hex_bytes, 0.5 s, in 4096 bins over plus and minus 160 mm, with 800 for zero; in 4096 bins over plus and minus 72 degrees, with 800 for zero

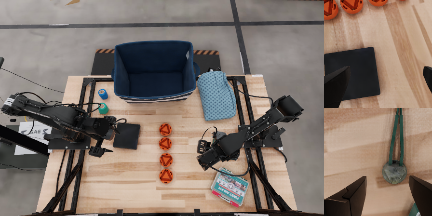R 239 949 210, -2 98 19, 98 6 -18, 46. L -222 858 231, 50 86 -14, -27 0 -96, 79. Camera 1037, -1 91 42, 100 1 0

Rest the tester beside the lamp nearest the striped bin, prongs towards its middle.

84585781A78E83283B6BF800800800800800800001
